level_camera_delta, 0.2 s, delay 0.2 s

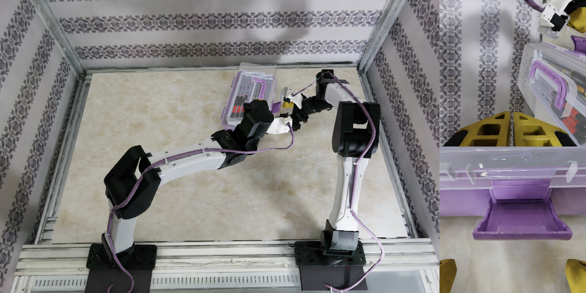R 218 932 661, -71 69 16, 26 4 97, 84. L 109 731 556, 29 29 91, 7 94 -32, 0. Camera 965, -2 87 49, 100 2 0

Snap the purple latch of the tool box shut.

R513478499498501482501 L489559506477502522500
